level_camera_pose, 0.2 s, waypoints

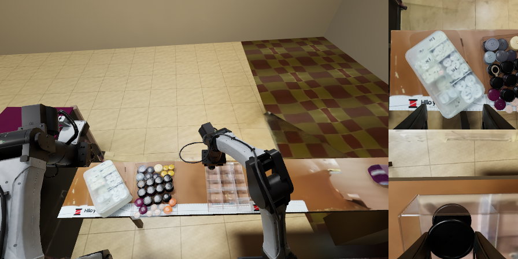R 92 775 456, 0 99 15, 100 -1 3, 35. L -337 511 322, -2 89 46, 100 1 3, 43. Camera 815, 1 76 65, 100 -1 0
R523694364500599515600499503035 L416628331498589546600501503043

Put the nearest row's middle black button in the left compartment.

R523694364500599515600499503034 L416628331498589546600501503042
